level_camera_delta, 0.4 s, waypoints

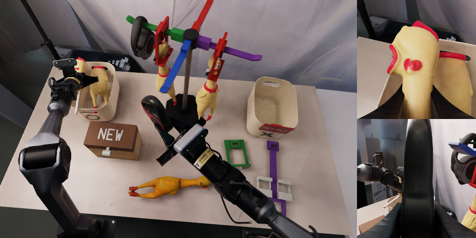R -28 509 238, -71 3 70, 70 -1 71, 29. L -397 724 550, -18 63 76, 98 4 19, 21. Camera 902, 2 90 44, 100 -2 0

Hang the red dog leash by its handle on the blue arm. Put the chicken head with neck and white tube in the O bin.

R501490513502500503471 L503535502498499497479
